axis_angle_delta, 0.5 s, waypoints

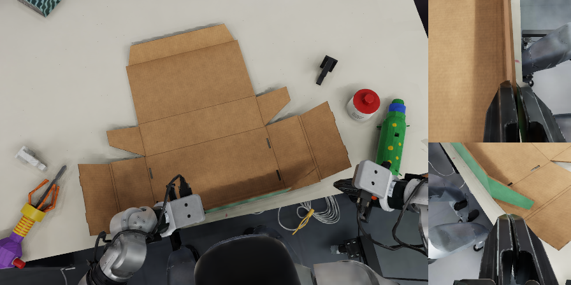R 161 -228 130, 42 61 -67, 82 -57 0, 0. L 181 40 67, 4 -72 -70, -100 -2 -3, 2. Camera 76 37 933, 27 -6 -96, -23 -97 0

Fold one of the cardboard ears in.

right position: -0.1 0.2 0.0; rotation: 0.51 -0.44 -0.74 0.2
left position: -0.2 0.4 -0.1; rotation: 0.50 0.22 0.84 0.4; gripper: 0.0
